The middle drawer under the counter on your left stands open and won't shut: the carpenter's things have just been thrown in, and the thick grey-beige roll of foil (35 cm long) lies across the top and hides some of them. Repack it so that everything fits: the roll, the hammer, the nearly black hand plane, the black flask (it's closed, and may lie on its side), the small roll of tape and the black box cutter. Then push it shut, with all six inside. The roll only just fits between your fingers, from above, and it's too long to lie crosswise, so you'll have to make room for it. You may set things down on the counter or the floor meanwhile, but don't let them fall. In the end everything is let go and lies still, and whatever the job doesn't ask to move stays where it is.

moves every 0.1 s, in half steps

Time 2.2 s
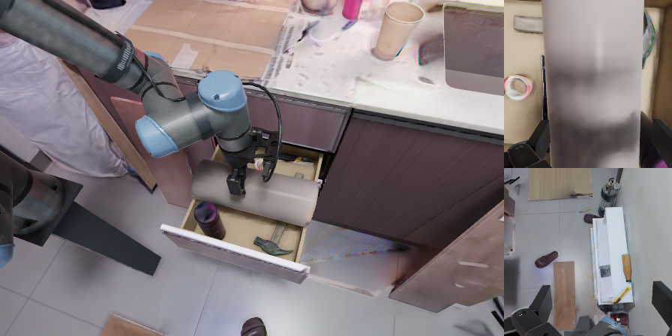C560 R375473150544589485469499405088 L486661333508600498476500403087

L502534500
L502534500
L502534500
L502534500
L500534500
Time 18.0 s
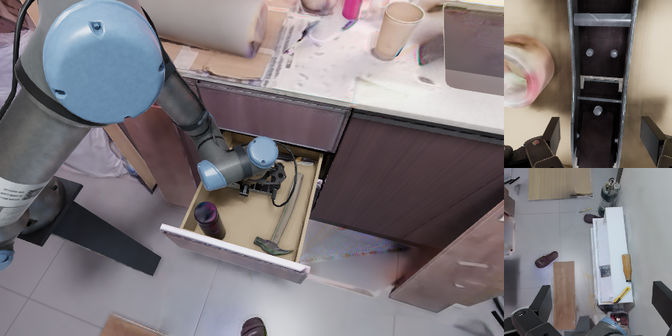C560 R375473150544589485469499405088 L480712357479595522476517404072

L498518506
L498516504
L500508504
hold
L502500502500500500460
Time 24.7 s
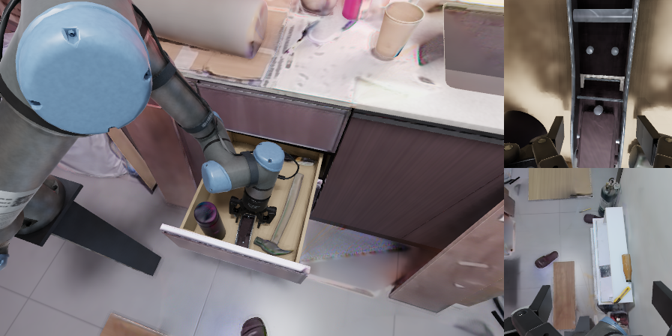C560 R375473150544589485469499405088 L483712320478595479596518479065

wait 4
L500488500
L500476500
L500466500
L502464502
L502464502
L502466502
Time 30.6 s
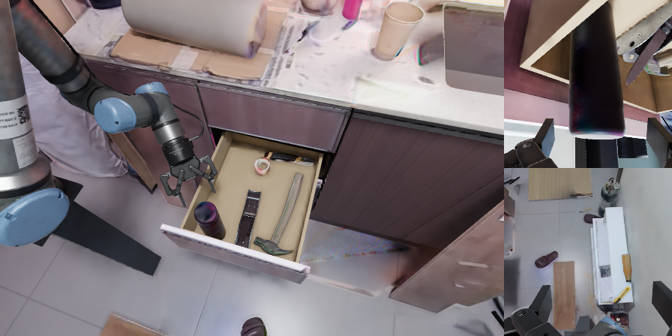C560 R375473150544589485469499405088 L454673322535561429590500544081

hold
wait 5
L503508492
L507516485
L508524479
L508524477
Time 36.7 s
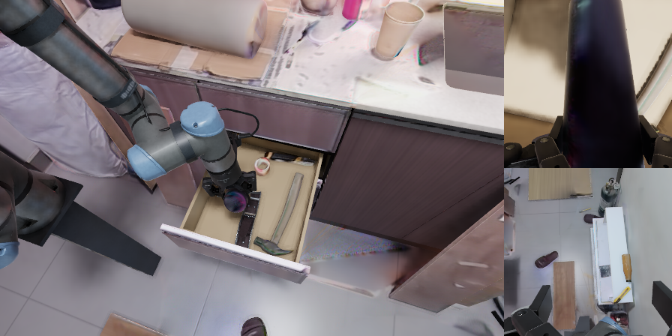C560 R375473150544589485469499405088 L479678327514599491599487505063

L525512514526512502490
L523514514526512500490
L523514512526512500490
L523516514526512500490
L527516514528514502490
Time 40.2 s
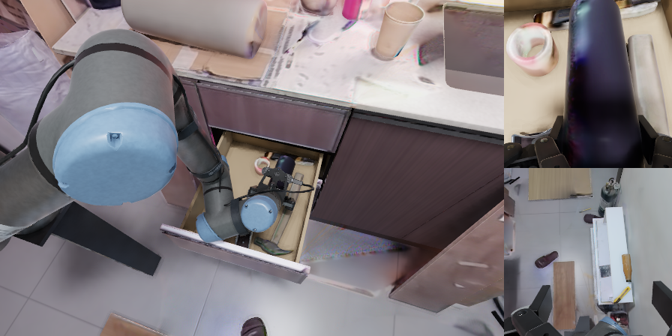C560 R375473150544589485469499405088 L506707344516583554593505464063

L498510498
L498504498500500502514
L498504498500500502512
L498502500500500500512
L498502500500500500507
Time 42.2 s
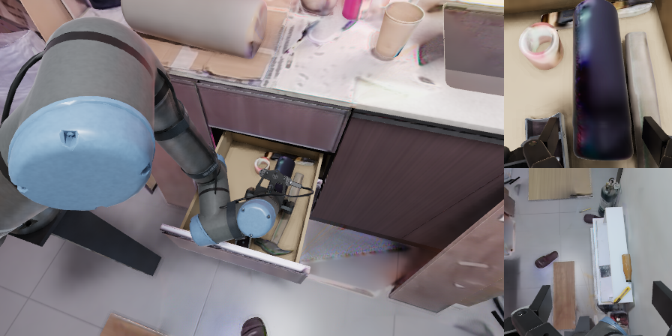C560 R375473150544589485469499405088 L504700338515583554593506464081

L499474484500500498512
L499484490
L502492498
L502496500
L502496500
L502496500
L502496500
L502496500
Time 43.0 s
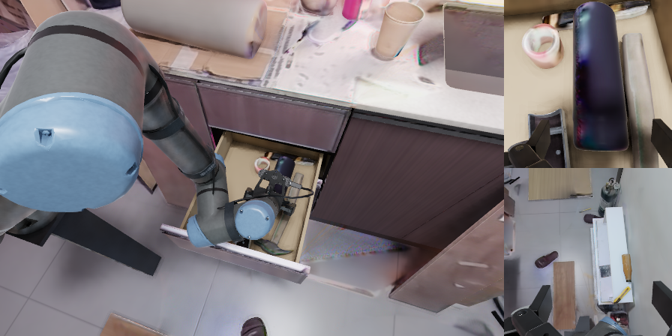C560 R375473150544589485469499405088 L504698337516583554593505464087

hold
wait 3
L500494502
L503474512500502504500
L504444526499506510500
L503412542497512516500
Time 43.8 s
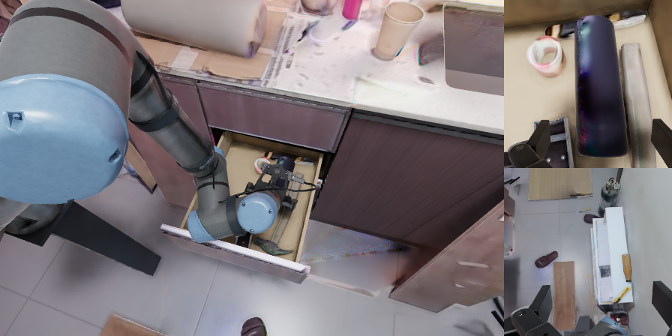C560 R375473150544589485469499405088 L505691340514584553592508462087

L498386552495516518500
L489364561494518521500
L473344568492522523500
L455328570490524525500
L435320565488526527500
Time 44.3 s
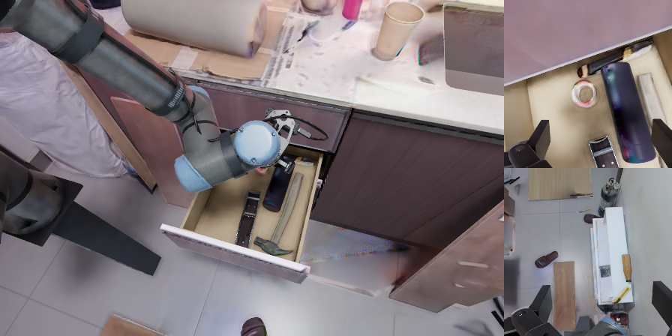C560 R375473150544589485469499405088 L499658354507588546582521447087

L416318559488526525500
L396320548488528523500
L380330536486530521500
L369342518486530521500
L362358505483530519500
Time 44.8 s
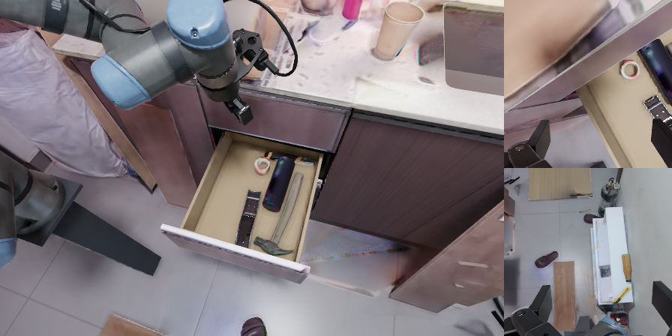C560 R375473150544589485469499405088 L474619362500593536563528428087

L361376491485528515500
L368394480485526513500
L379414472487524511500
L395432466489520509500
L411450469490518505500
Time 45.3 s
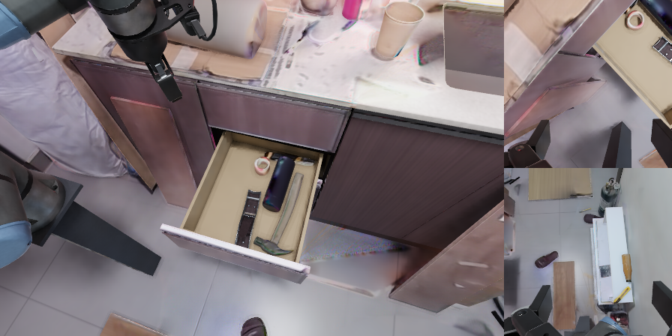C560 R375473150544589485469499405088 L447598357497597526546524415087

L436466473494512504500
L461482483496508502500
L483494491
L494500498
hold
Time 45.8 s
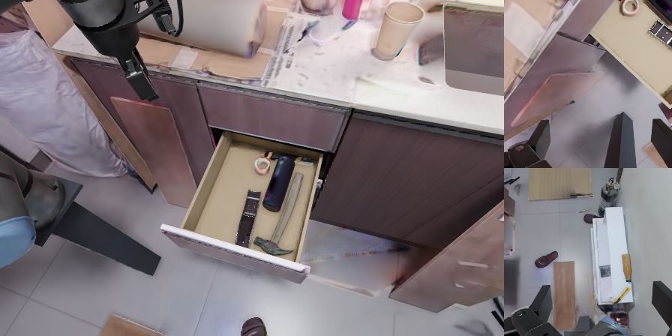C560 R375473150544589485469499405088 L440594354497597524542523412087

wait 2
L503498508498502502500
L512486529499510508500
L527468560497520516500
L542454593494530525500
L550448618490538531500
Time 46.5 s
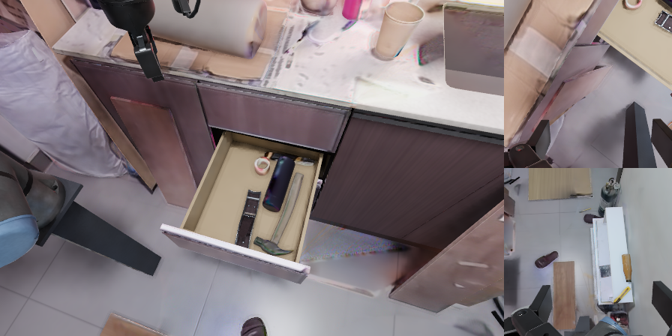C560 R375473150544589485469499405088 L444590363491597523530524408087

L553450640487542535500
L552458650485546537500
L549468657481546538500
L542480653479546534500
L534492644478542530500
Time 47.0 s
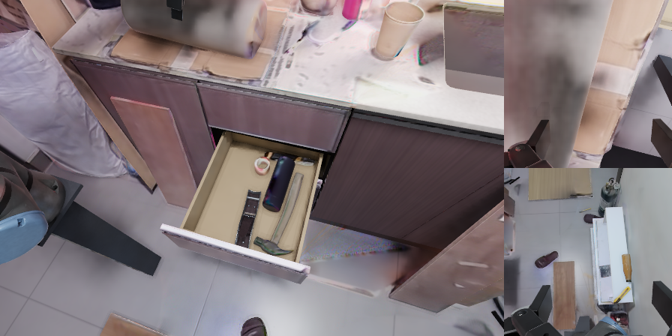C560 R375473150544589485469499405088 L456581399469594516487512402087

L524502624478538526500
L516506595481528520500
L509504559489518513500
L504502528496508504500
L503500508
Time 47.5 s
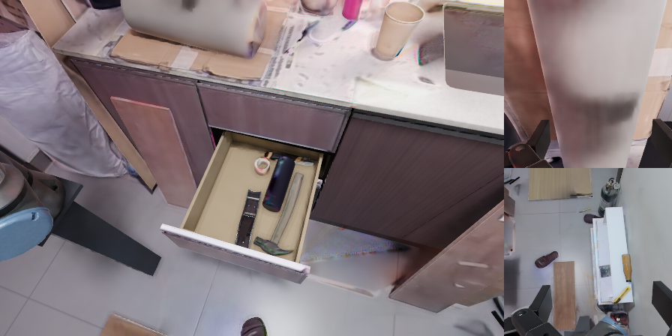C560 R375473150544589485469499405088 L458581415461591513469500405087

hold
hold
hold
L496512502
L492522503
L486532503
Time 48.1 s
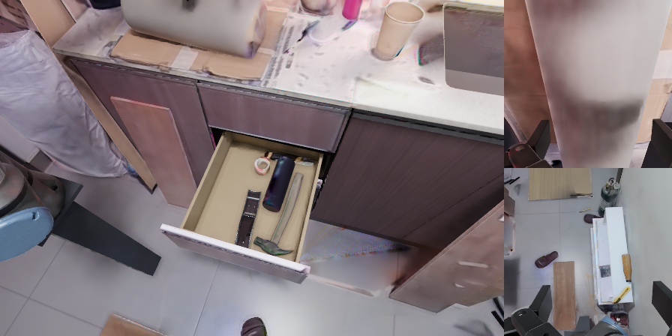C560 R375473150544589485469499405088 L458584415461591513469500405087

L486528503
L484528503
L484528503
L484528503
L486526503
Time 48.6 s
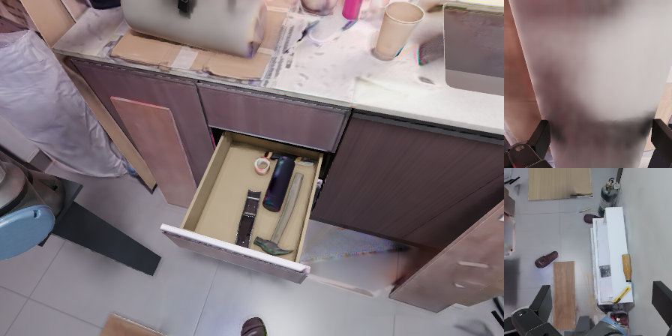C560 R375473150544589485469499405088 L455591416461591513469500405087

L492516501
L492514501
L492514501
L488518503
L490514503
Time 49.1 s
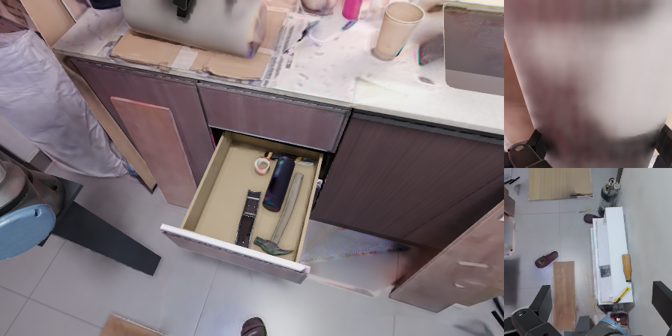C560 R375473150544589485469499405088 L453595416461591513469500405087

L494508502
hold
L498498500500498500460
L498498500500498500460
L498498500500498500460
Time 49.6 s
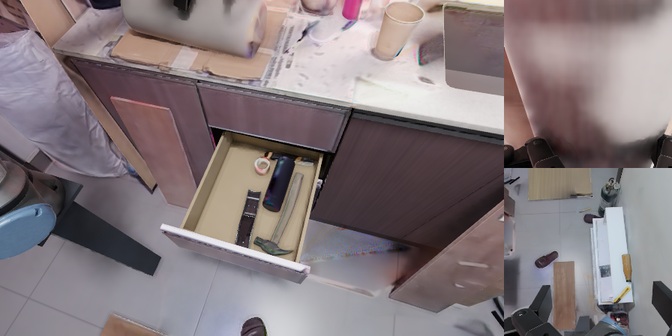C560 R375473150544589485469499405088 L452596417461591512470500405070

L500500500500500500460
L500502498500500502460
L500502498500500502460
L500502498500500500460
hold
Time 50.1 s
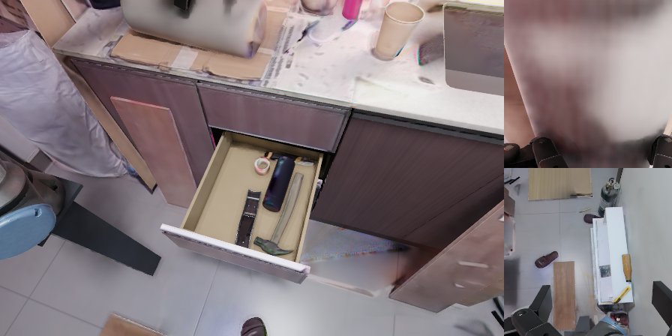C560 R375473150544589485469499405088 L452595417461591513470501405065

hold
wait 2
L500490500
L500478500
L500468502
L500462504
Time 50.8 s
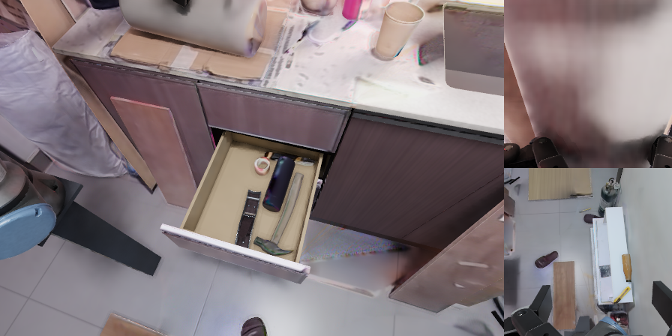C560 R375473150544589485469499405088 L452593416461591512470500405065

L500460504
L500472502
L500484502
L500494502
L500494502
L500494502
L500494500
L498494500
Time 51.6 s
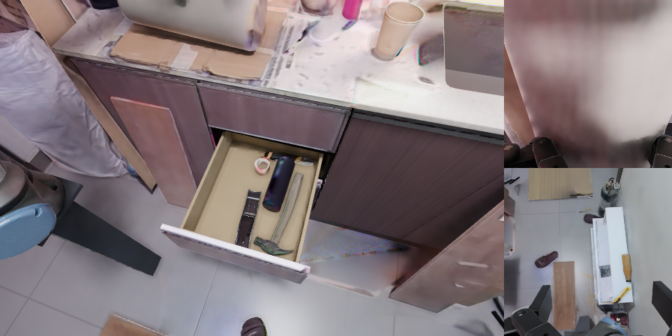C560 R375473150544589485469499405088 L452589417461591512470500405065

L498496500
hold
hold
hold
L506496477498504500490
L517484416492518497490
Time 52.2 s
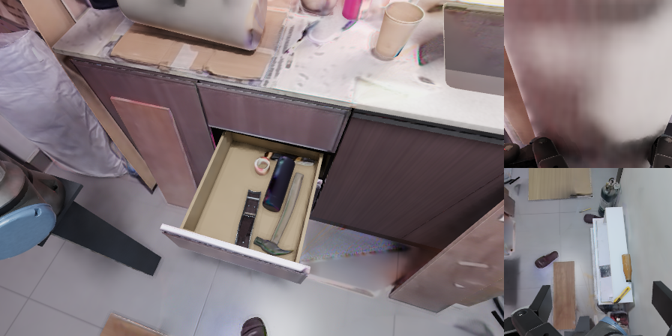C560 R375473150544589485469499405088 L452588417461591513470500405065

L526474327483536491490
L520468248477552486490
L500472201473562484490
L492486298481542489490
L472496298481544489490
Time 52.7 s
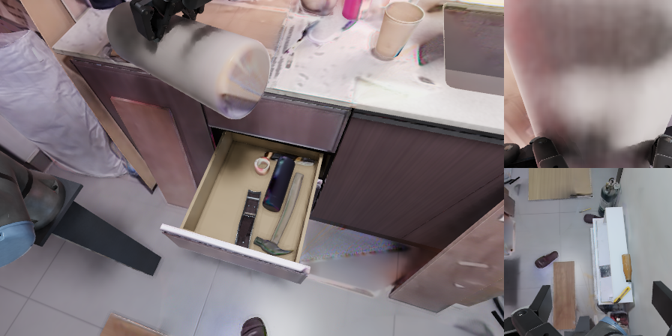C560 R375473150544589485469499405088 L455582366474596509437491423065

L453504287479548490490
L426512229473564486490
L427516293477550490490
L446516372485532493490
L473508442494514498490
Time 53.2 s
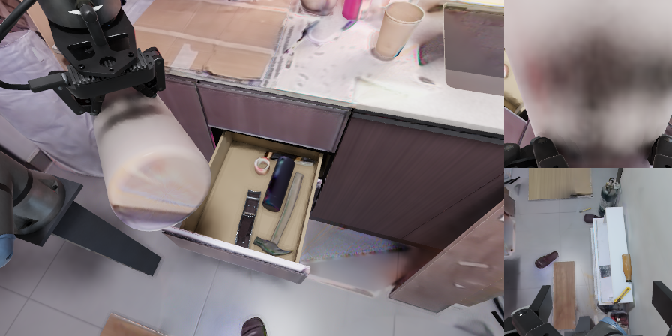C560 R375473150544589485469499405088 L442584322484599502413487452065

L493504487
hold
hold
hold
L506510502498502500490
L523530508494508500490
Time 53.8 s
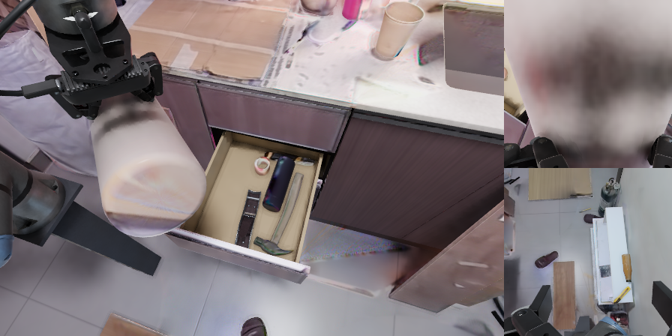C560 R375473150544589485469499405088 L442585322484599501413486453065

L544560519490518499490
L561594529486526497490
L571622534484534495490
L573644538482538495490
L569660539479544494490
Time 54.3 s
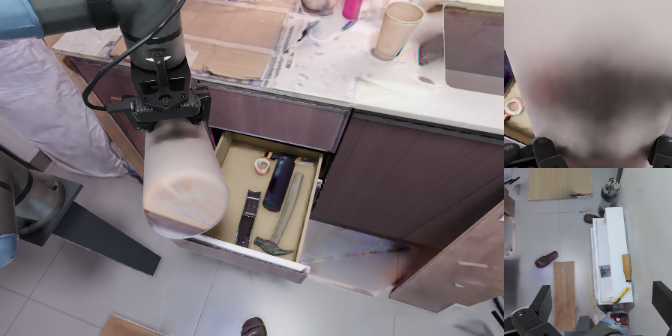C560 R375473150544589485469499405088 L454605328486599495405485473065

L557672538477546492490
L547674530477546488490
L532670524479544488490
L519658517481542487490
L509640509483538487490
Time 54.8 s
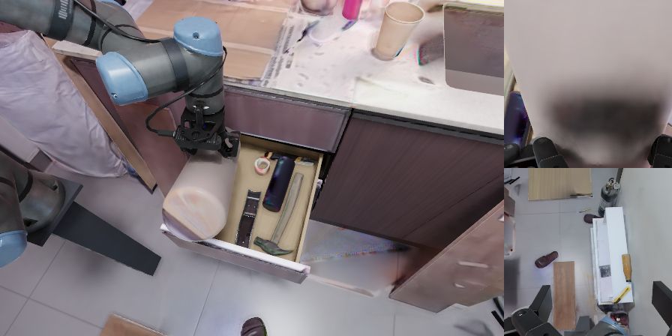C560 R375473150544589485469499405088 L465646335491598482401493513065

L502616504487530489490
L498586500489522491490
L496554498494514494490
L496524498496508496490
L498508498
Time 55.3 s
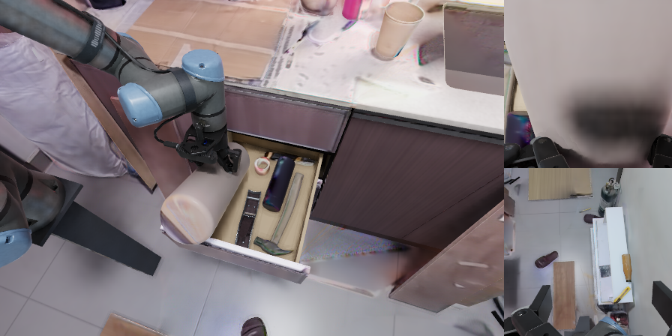C560 R375473150544589485469499405088 L465661336493597477404500527065

hold
hold
hold
L502510506502500500490
L503518514
L506526522504500500490
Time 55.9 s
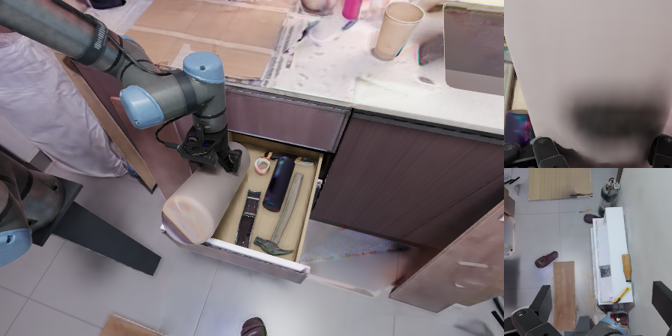C560 R375473150544589485469499405088 L465663337494597478404500527065

L506524524504500498490
L508524523506500498490
L506524524
L506526522506500500490
L508524523
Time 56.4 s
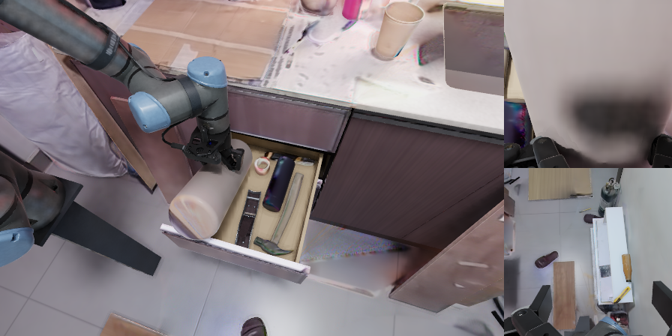C560 R375473150544589485469499405088 L466668342495598481404500527064

L508524521506500500490
L506524520506500500490
L506524522508500497490
L506524522508500497490
L506528520506500498490
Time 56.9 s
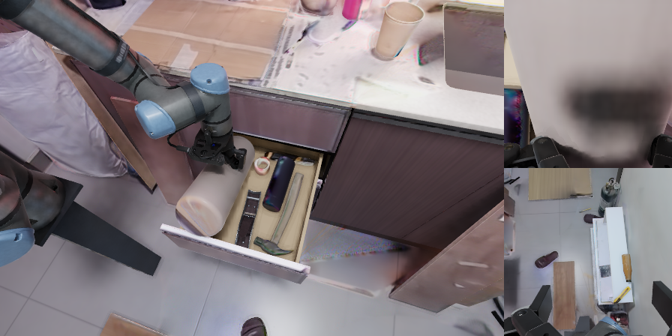C560 R375473150544589485469499405088 L468674346496599486404500527064

L506528522506500500490
L505518516
L505518516508500497490
L505520514510500497490
L503528516514500497490
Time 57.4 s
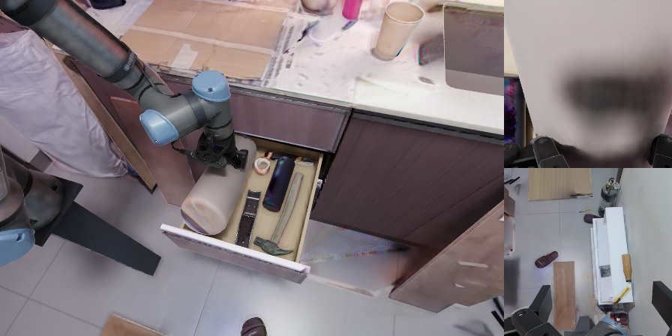C560 R375473150544589485469499405088 L469679350498600492404500527064

L503528514516500497490
L503530512520500494490
L503532512524500494490
L503530510522500494490
L501530508522500494490
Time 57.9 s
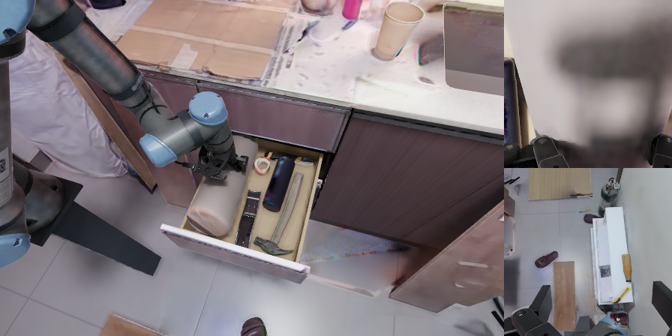C560 R375473150544589485469499405088 L469685353501600506404500527064

L500530504522500494490
L500534502526500494490
L500528502522500494490
L500528502520500494490
L500528500520500494490
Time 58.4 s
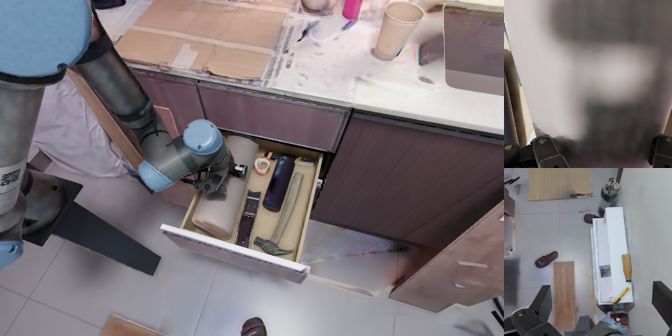C560 R375473150544589485469499405088 L470692354507597524404500527064

L500532500524500494490
L498530498522500494490
L498524500518500495490
L498520498514500497490
L500514500508500497490
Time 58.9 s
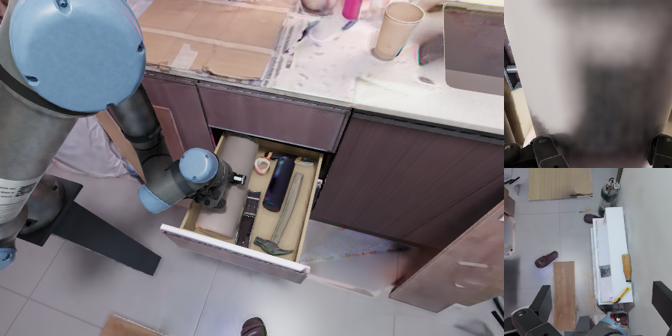C560 R375473150544589485469499405088 L469698353510592538404500527064

L500510500
L502504502
hold
L502500502500500500516
L500500500500500500516
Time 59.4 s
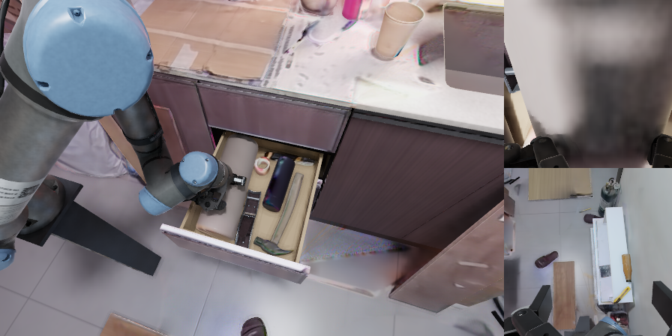C560 R375473150544589485469499405088 L469699353511592538404500527067

L500500500500500500516
L500498500500500500511
hold
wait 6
L500490496
L497478490
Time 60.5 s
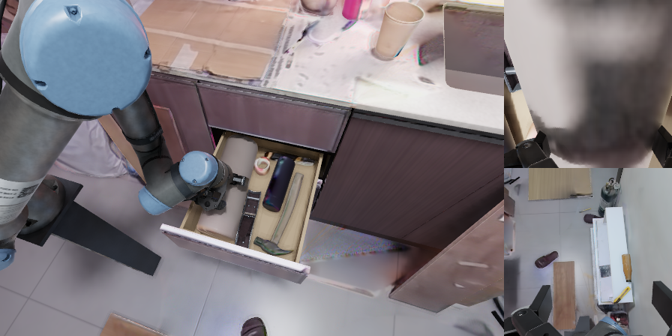C560 R375473150544589485469499405088 L469699353511592538404500527080

L497470486
L497470486
L497470488
L497468488
L497468488
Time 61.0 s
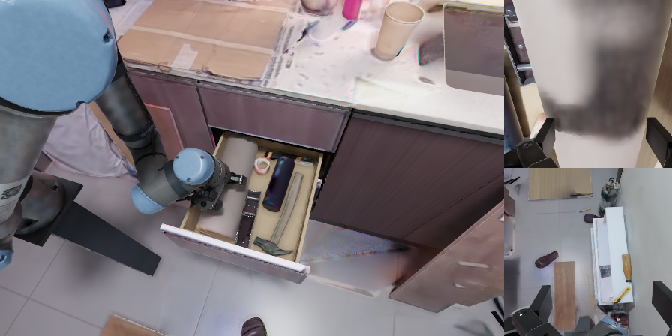C560 R375473150544589485469499405088 L469691350511592538404500527080

L497474488
L497482492
L498490496
L500494498
hold
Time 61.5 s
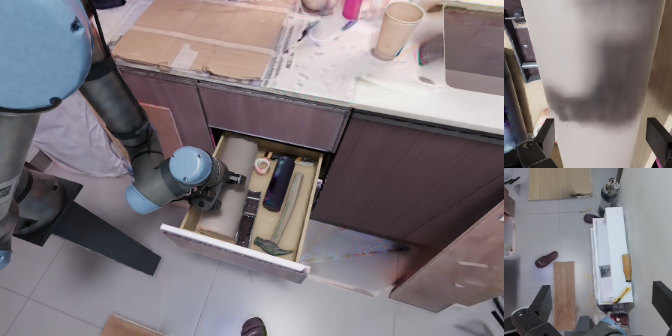C560 R375473150544589485469499405088 L468688349511592538404500527080

hold
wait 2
L503498492
L513492465504500502500
L524480428506498504500
L535464391512498505500
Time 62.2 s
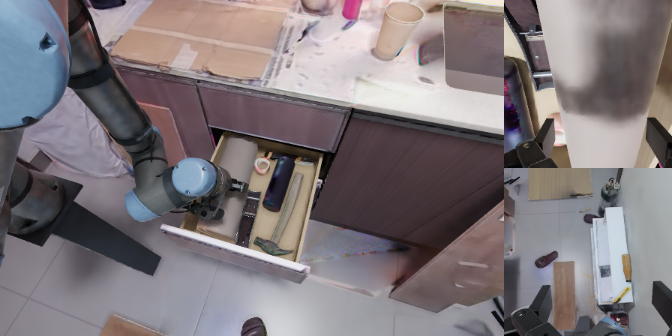C560 R375473150544589485469499405088 L471686341509591540404498526080

L535448363514498503500
L531436341520500498500
L522424328522502494500
L512416324523504492500
L499412334523506488500
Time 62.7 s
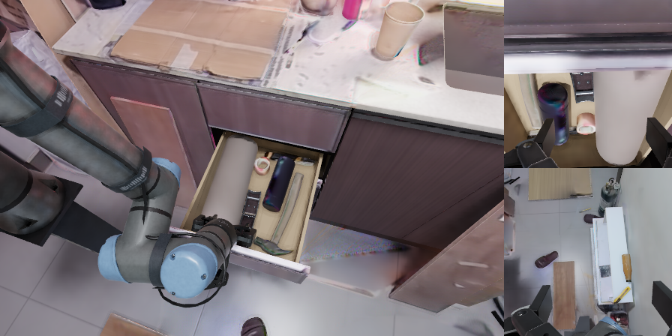C560 R375473150544589485469499405088 L475670304511583554404495527080

L490418352519506486500
L487432383515506487500
L492456426509504491500
L495480466506502496500
L501494492
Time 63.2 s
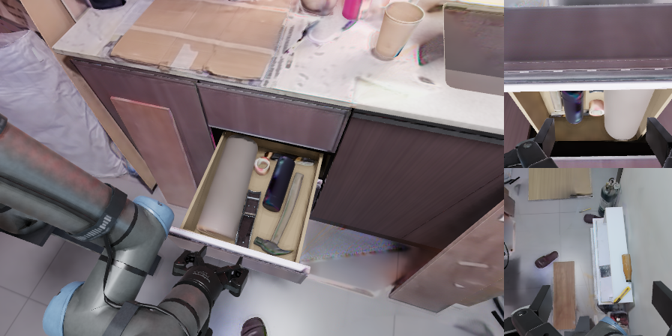C560 R375473150544589485469499405088 L473659285519577561405500530080

hold
hold
hold
L504518500
L510562497504500498500
L512620497510500497500
